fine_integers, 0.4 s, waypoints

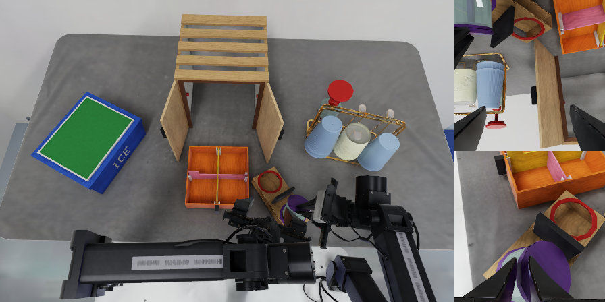R 163 -194 110, 21 68 -70, 96 -30 0, 11. L 146 -94 229, 71 -21 -68, 30 95 2, 74. Camera 1 1 855, 40 0 -92, 2 -100 1
16345,-19354,10970,-20419,-15077,-8612,1068,14570,-9354,22923,3584,22889,-1355,7385

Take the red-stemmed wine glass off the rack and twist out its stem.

20859,-21054,14590,-21950,-13589,-9332,1803,14564,-9358,22908,3585,22889,-1345,7402
